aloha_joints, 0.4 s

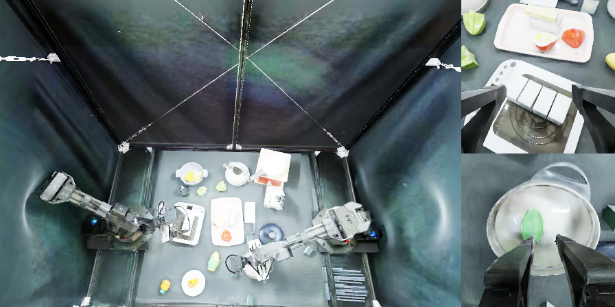R joints 18 16 15 5 58 5, -143 -102 61, -7 -1 -100, 98 20 -7, 22. L joints -21 -43 70 58 32 -78, 10 220 129, 20 -72 -66, -97 -26 -1, 65. Camera -227 52 1259, 45 -3 -89, 1 -100 3
[-0.362, -0.755, 1.230, 1.004, 0.558, -1.365, 1.00, 0.318, 0.277, 0.262, 0.080, 1.005, 0.090, 0.34]

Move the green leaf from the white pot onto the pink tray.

[-0.362, -0.755, 1.230, 1.004, 0.558, -1.365, 1.00, 0.318, 0.263, 0.268, 0.082, 1.017, 0.137, 0.35]
